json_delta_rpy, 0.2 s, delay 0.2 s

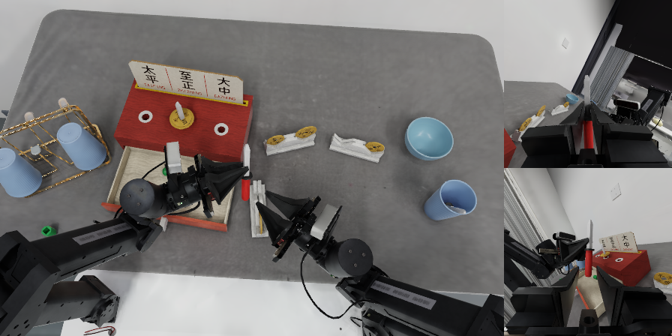R 208 -40 207, 58 81 12, 78 -50 -39, 32. L 256 11 248, 39 -90 19, -84 -26 48, 10. Camera -1 -8 876, 38 0 -92, 5 -100 2

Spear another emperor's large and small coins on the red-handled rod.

{"right": {"grip": 0.37}, "left": {"position": {"x": 0.0, "y": -0.4, "z": -0.1}, "grip": 0.00}}
